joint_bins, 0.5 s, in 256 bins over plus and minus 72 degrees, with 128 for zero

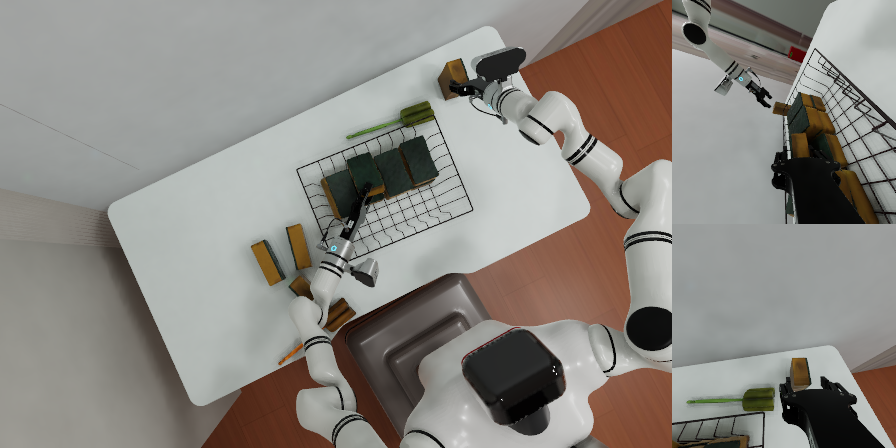R joints 43 82 -114 -65 41 59 39, 557 -342 145, 56 -11 -82, -20 -98 0, 61. L joints -25 -120 105 35 41 46 27, 442 -9 96, 57 -79 -22, -33 3 -94, 43. Camera 329 139 1225, 7 -4 -100, -49 -87 0

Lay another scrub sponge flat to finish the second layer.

128 128 128 128 128 128 128 255 140 128 133 141 132 125 127 255
